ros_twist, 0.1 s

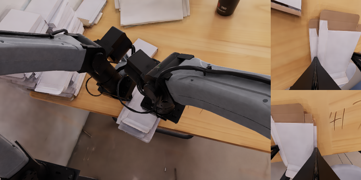R 246 10 27, 13 2 -99, -26 -96 -6, 0. L 274 121 17, 2 -32 -95, -23 -92 31, 0. Camera 40 -10 558, 43 19 -88, 23 -97 -10

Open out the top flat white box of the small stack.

right_twist: {linear: {x: 0.002, y: 0.001, z: -0.006}, angular: {x: 0.00, y: 0.00, z: 0.00}}
right_gripper: {position: 0.000}
left_twist: {linear: {x: 0.000, y: 0.000, z: 0.000}, angular: {x: 0.01, y: -0.01, z: -0.06}}
left_gripper: {position: 0.000}
